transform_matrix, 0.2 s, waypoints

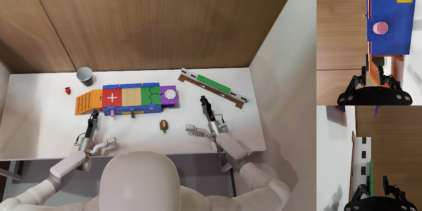R 574 -291 78, 97 26 -1, 1 1 100, 24. L 510 261 75, 98 -20 -1, -1 0 -100, 24. Camera 1 -25 1228, 43 -2 -90, -3 -100 1
right matrix: -0.259 0.006 0.966 0.574 0.966 0.008 0.259 -0.291 -0.006 1.000 -0.007 0.078; gripper: 0.024
left matrix: -0.202 -0.006 0.979 0.510 -0.979 -0.005 -0.202 0.261 0.006 -1.000 -0.005 0.075; gripper: 0.024

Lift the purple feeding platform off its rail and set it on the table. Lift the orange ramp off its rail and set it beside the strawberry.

right matrix: -0.273 0.011 0.962 0.547 0.962 -0.002 0.273 -0.225 0.005 1.000 -0.010 0.078; gripper: 0.023
